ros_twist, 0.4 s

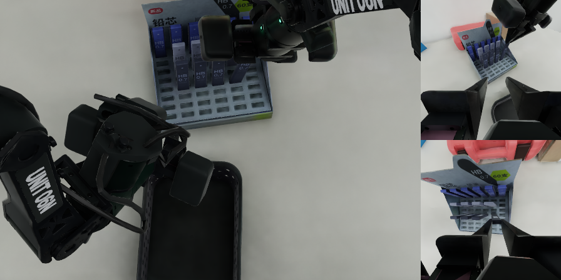R 438 -89 119, 31 22 -93, 13 -97 -19, 17. L 310 37 136, 74 -37 -57, -45 -90 0, 32. Camera -13 -13 838, 40 -2 -92, -2 -100 1

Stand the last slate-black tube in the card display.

right_twist: {linear: {x: -0.001, y: 0.017, z: -0.005}, angular: {x: -0.17, y: 0.01, z: 0.01}}
right_gripper: {position: 0.000}
left_twist: {linear: {x: 0.000, y: 0.000, z: 0.000}, angular: {x: 0.00, y: 0.00, z: 0.00}}
left_gripper: {position: 0.033}
